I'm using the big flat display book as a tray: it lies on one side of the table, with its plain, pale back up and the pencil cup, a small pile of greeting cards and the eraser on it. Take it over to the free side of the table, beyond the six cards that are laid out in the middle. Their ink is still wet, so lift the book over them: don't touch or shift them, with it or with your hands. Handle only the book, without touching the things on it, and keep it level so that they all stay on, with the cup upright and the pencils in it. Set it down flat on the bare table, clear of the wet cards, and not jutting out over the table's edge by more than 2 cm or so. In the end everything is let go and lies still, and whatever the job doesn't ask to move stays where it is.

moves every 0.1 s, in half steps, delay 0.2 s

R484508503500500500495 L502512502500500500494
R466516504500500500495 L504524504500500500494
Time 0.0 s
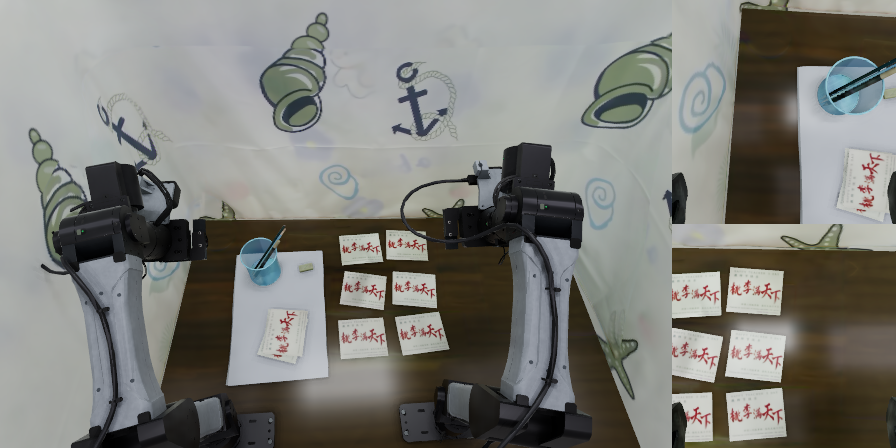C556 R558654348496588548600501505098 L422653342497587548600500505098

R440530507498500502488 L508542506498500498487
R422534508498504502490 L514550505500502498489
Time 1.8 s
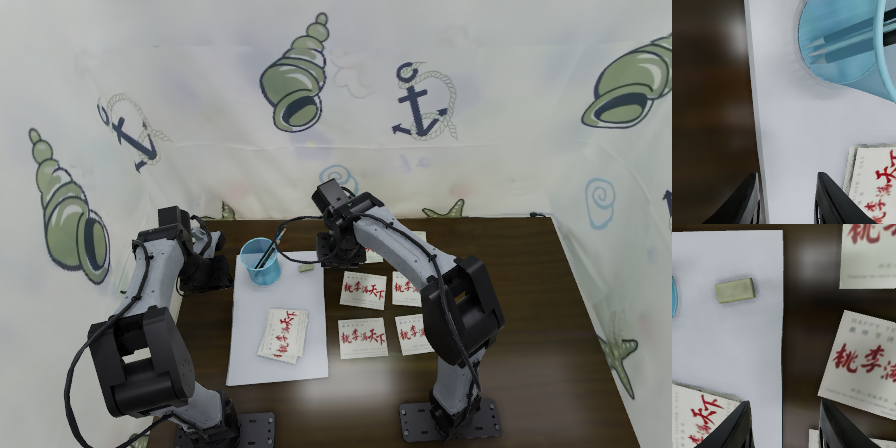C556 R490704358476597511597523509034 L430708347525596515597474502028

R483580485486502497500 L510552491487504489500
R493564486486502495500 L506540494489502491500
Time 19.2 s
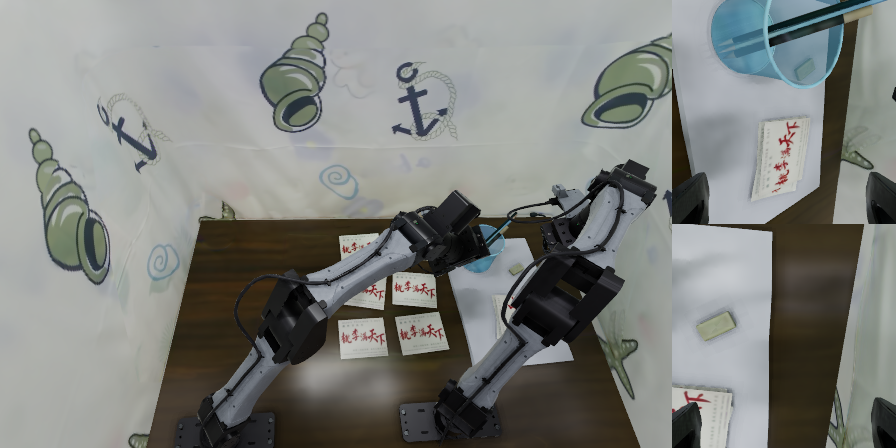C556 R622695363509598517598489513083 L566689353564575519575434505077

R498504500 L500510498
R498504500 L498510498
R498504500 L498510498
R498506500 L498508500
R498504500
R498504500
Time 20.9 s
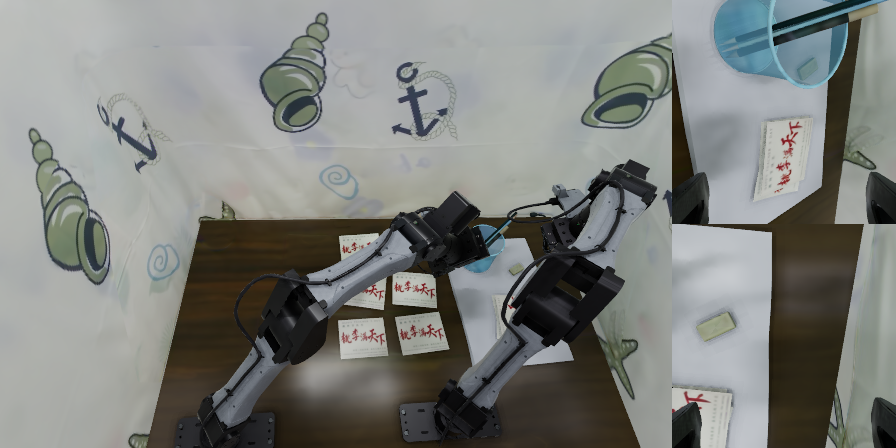C556 R622695363508598517598489513083 L566690353563575519576435505077

done
